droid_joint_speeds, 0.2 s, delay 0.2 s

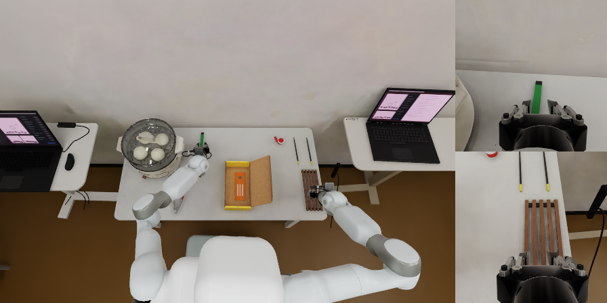R joints 36 11 -108 92 103 -23 11, 470 -481 56, 41 1 -91, 3 -100 0, 40. L joints 8 -70 44 -51 -81 12 -36, 760 164 52, 79 8 -61, 10 -99 1, 36. Camera 58 -16 1413, 43 1 -90, 3 -100 0

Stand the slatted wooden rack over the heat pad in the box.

[0.01, 0.01, -0.01, 0.00, 0.01, 0.00, 0.00, 0.56, 0.00, 0.00, 0.00, 0.00, 0.00, 0.00, 0.00, 0.59]
